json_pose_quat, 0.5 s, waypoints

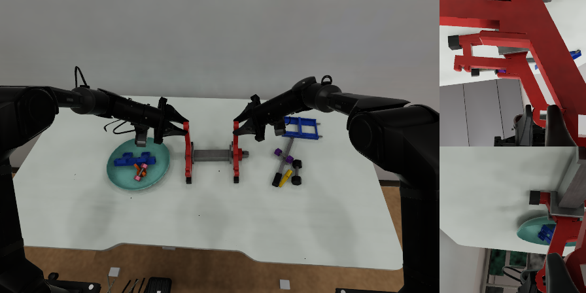R 458 -37 134, 2 76 -65, -99 -7 -12, 32. L 447 123 133, 14 -83 -54, 99 8 14, 32. Camera 10 -9 658, 58 3 -82, 6 -100 0
{"right": {"position": [0.458, -0.037, 0.134], "rotation": [0.323, -0.682, 0.600, 0.266], "gripper": 0.032}, "left": {"position": [0.447, 0.123, 0.133], "rotation": [0.390, 0.619, 0.623, -0.278], "gripper": 0.032}}

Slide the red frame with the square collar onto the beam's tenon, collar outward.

{"right": {"position": [0.458, -0.033, 0.133], "rotation": [0.323, -0.682, 0.599, 0.268], "gripper": 0.000}, "left": {"rotation": [0.389, 0.619, 0.623, -0.279], "gripper": 0.000}}
